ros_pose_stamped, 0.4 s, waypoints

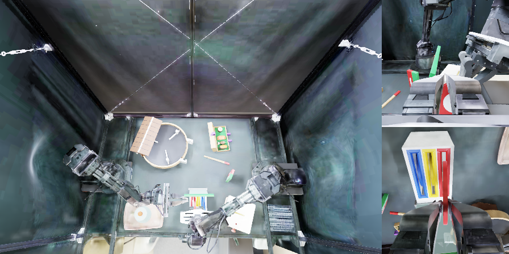R -185 -16 214, 31 10 -95, -1 99 10, 5. L -146 28 261, 2 -100 -9, -100 -2 0, 0. Camera -221 -1 1245, 42 1 -91, 1 -100 0
right_pose: {position: {x: -0.1845, y: -0.0158, z: 0.2136}, orientation: {x: 0.002, y: 0.986, z: 0.050, w: 0.157}}
right_gripper: {position: 0.0053}
left_pose: {position: {x: -0.1464, y: 0.0280, z: 0.2608}, orientation: {x: 0.527, y: -0.515, z: 0.483, w: 0.473}}
left_gripper: {position: 0.0000}

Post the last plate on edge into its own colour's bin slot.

right_pose: {position: {x: -0.1853, y: -0.0150, z: 0.2033}, orientation: {x: 0.001, y: 0.986, z: 0.041, w: 0.162}}
right_gripper: {position: 0.0000}
left_pose: {position: {x: -0.1465, y: 0.0279, z: 0.2608}, orientation: {x: 0.526, y: -0.515, z: 0.484, w: 0.473}}
